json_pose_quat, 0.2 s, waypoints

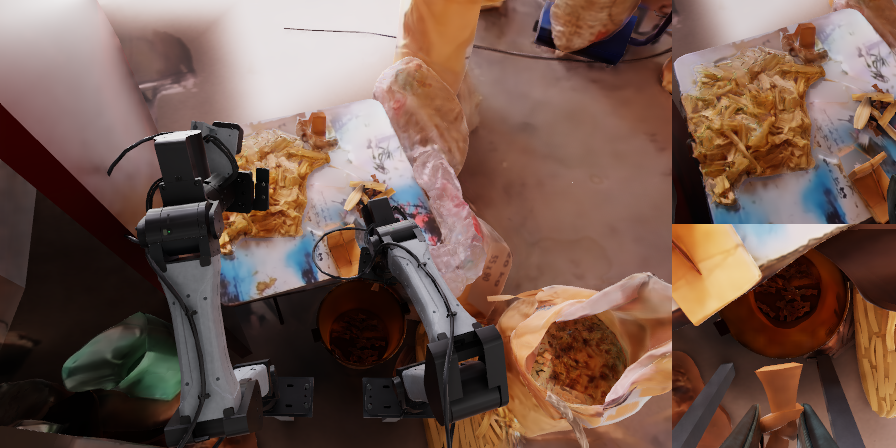R 241 -89 112, 13 4 -99, -12 -99 -6, 19. L 307 178 399, 77 -7 -63, -10 -100 -1, 98. Camera -101 0 974, 48 1 -88, 1 -100 0
{"right": {"position": [0.241, -0.089, 0.112], "rotation": [0.024, -0.996, 0.060, -0.063], "gripper": 0.019}, "left": {"position": [0.307, 0.178, 0.399], "rotation": [0.018, 0.902, -0.046, 0.429], "gripper": 0.098}}

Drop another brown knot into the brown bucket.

{"right": {"position": [0.223, -0.088, 0.101], "rotation": [0.023, -0.991, 0.123, -0.047], "gripper": 0.036}, "left": {"position": [0.307, 0.179, 0.399], "rotation": [0.020, 0.905, -0.044, 0.423]}}
